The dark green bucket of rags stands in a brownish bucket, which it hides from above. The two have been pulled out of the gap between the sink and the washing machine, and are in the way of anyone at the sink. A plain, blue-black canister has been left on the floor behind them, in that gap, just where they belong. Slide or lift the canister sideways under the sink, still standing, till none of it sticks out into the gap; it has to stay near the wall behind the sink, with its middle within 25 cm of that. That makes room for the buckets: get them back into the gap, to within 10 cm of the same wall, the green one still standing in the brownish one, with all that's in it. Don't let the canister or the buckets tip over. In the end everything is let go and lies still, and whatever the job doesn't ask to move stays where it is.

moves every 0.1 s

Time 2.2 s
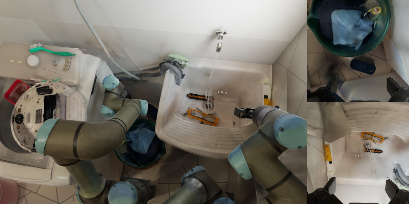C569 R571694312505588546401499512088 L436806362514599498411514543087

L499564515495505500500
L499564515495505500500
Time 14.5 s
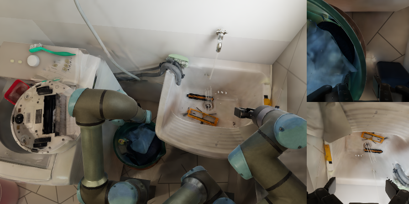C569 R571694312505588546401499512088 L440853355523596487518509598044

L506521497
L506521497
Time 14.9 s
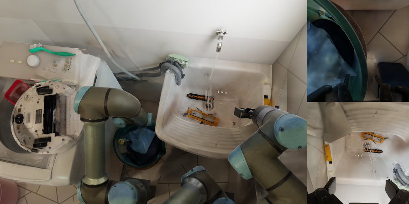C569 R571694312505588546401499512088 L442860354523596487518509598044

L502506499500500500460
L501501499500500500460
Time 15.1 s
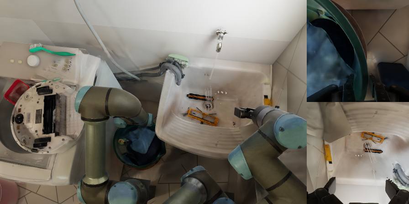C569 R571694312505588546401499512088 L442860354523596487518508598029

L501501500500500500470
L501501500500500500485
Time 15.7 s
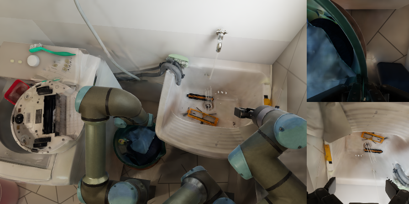C569 R571694312505588546401499512088 L443861354523596488518508598005

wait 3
L500496498501500500495
L500492497503500499495
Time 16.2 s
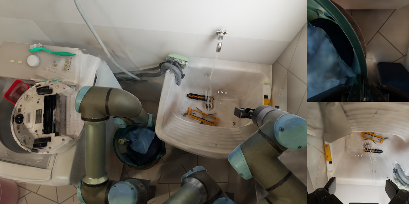C569 R571694312505588546401499512088 L443860353523597488518508598005

L499487497504500499495
L500484501505500499495
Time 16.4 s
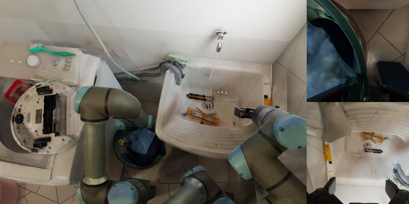C569 R571694312505588546401499512088 L443858352524597490518505598005

L500483504505500499495
L501483507506500499495
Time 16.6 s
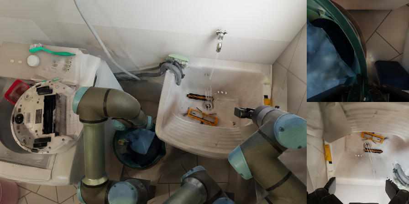C569 R571694312505588546401499512088 L442856352524597492518503598005

L501489506504500499495
L501494504
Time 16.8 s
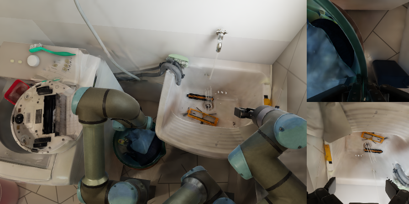C569 R571694312505588546401499512088 L443854353525597495518501598005

L500497503
L500498503
L500498503
L501498503
L500498503
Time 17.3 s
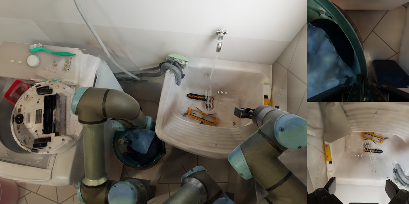C569 R571694312505588546401499512088 L443854353525597495518500598005

L500498502
hold
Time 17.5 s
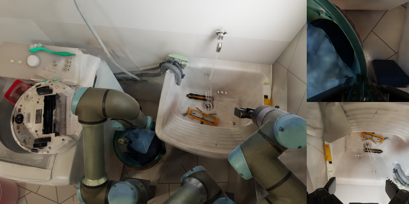C569 R571694312505588546401499512088 L443853354525597496518500598005

hold
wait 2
L502500506
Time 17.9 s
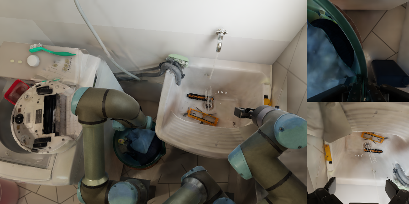C569 R571694312505588546401499512088 L443853354525597496518500598005

L504500512
L507500521
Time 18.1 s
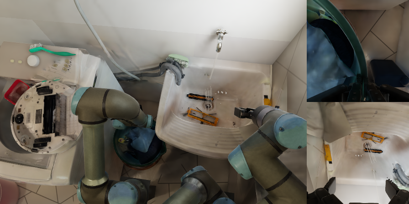C569 R571694312505588546401499512088 L443853357525597496518499598005

L508501524500500499495
L510501531
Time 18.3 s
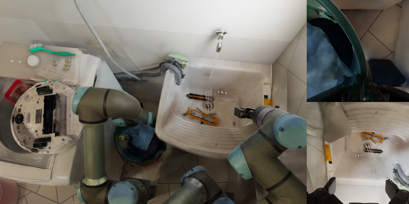C569 R571694312505588546401499512088 L445853361526597496518499598005

L511501533
L511501536499500499495
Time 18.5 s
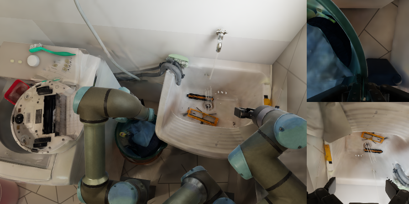C569 R571694312505588546401499512088 L447853368526596496518499598005

L511502535
L511502535499500498495
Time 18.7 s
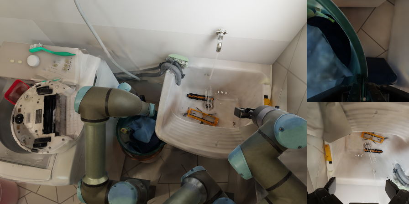C569 R571694312505588546401499512088 L449853374527596495518500598005

L511502535
L511501535
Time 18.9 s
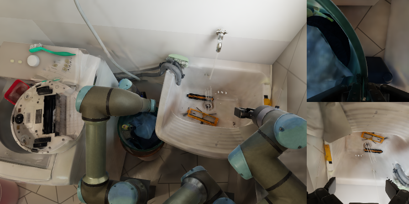C569 R571694312505588546401499512088 L451853381528596495518499598005

L510501535501499499494
L509501535503498499494
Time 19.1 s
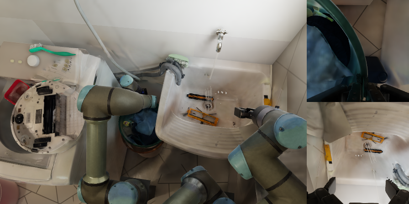C569 R571694312505588546401499512088 L452853387528596496518498598006

L509502536505497499494
L507502534508497499494
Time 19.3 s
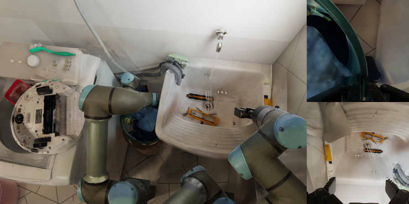C569 R571694312505588546401499512088 L454853394529596500516495599006

L506501531511497498494
L504501524511497498494
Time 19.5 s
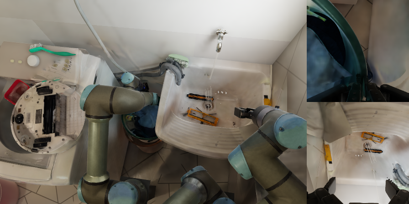C569 R571694312505588546401499512088 L455853398530595506514489598006

L504501520509498499494
L503502514506498499494
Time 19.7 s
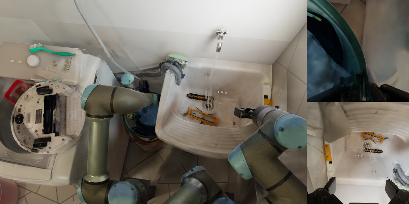C569 R571694312505588546401499512088 L455853403531594513512482598006

L502502512505499500493
L501501506
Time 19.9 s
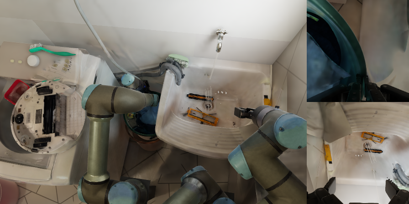C569 R571694312505588546401499512088 L456853405531594516511479597006

L500501503
hold
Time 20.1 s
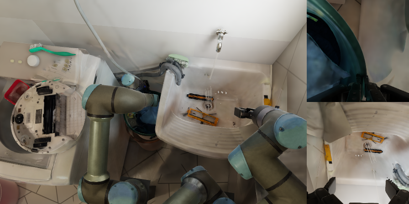C569 R571694312505588546401499512088 L456853405531594517512479597006

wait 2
L500499500
L500496500501500499493
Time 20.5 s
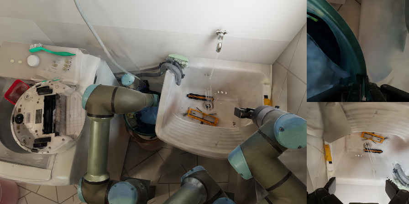C569 R571694312505588546401499512088 L456853405531594517512479597006

L500494500
L501491501502500499493
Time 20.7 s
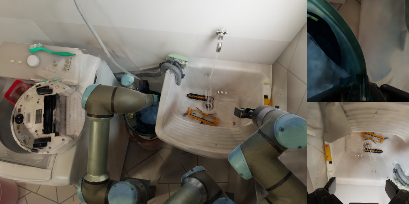C569 R571694312505588546401499512088 L456852405531593517511478597006

L500491502
L500492501502500500494
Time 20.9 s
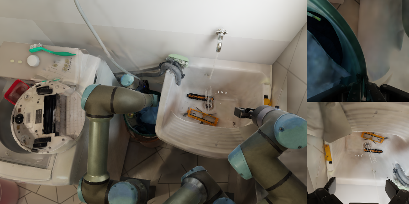C569 R571694312505588546401499512088 L456851405531593518511477597006

L500493501
L500493501502500500494
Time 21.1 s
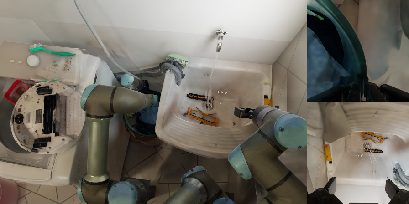C569 R571694312505588546401499512088 L456850405531593519511476597006

L501494501
L501496501
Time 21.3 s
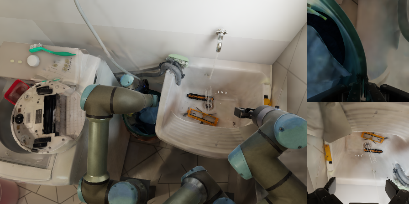C569 R571694312505588546401499512088 L456849405531593520511475596005

hold
hold
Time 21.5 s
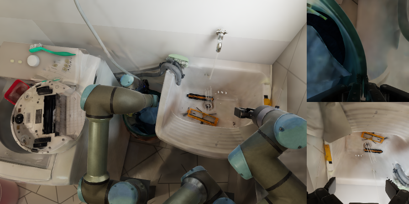C569 R571694312505588546401499512088 L456849405531593520511475596005

hold
L501499504503500500495
L502498507505500499495
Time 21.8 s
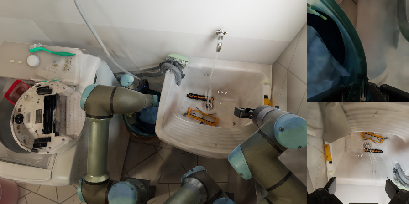C569 R571694312505588546401499512088 L456849406531592522511474596005

L503498510508500499495
L503500509508500499495
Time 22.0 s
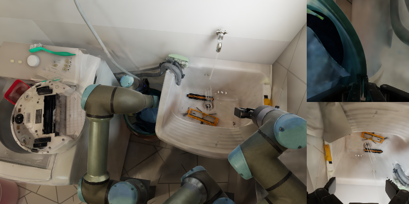C569 R571694312505588546401499512088 L457848407532591525511470595005

L503501509508500499494
L503501508507500499494
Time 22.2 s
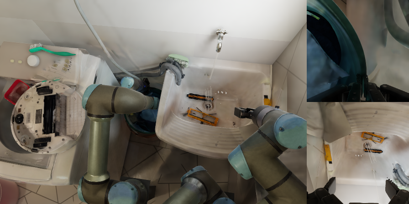C569 R571694312505588546401499512088 L457848410533589531511464593005

L503504505505500499495
L503506503
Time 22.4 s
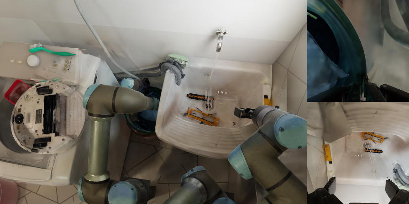C569 R571694312505588546401499512088 L458848411533588534511461591006

L501511501
L501514501
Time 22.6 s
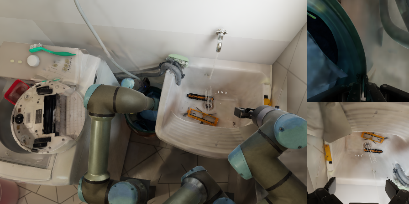C569 R571694312505588546401499512088 L458849412533587535511459591006

L500518500498500501494
L500521498496500501494
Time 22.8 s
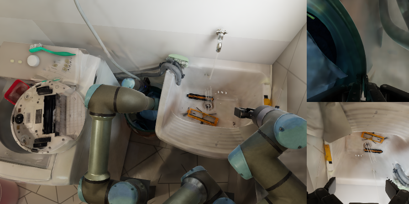C569 R571694312505588546401499512088 L458851413533588535511460591006

L500522496496500501494
L499521496496500500494
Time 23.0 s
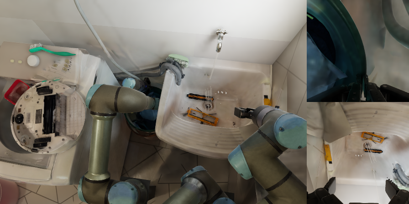C569 R571694312505588546401499512088 L458854414533588534511461591006

L499518495497500500494
L499516496497500500494
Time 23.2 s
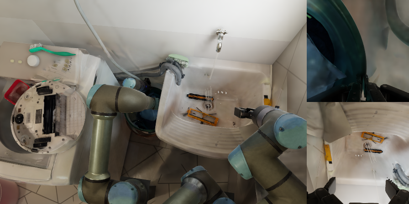C569 R571694312505588546401499512088 L459856414533588533511462592006

L499512495
L499509495
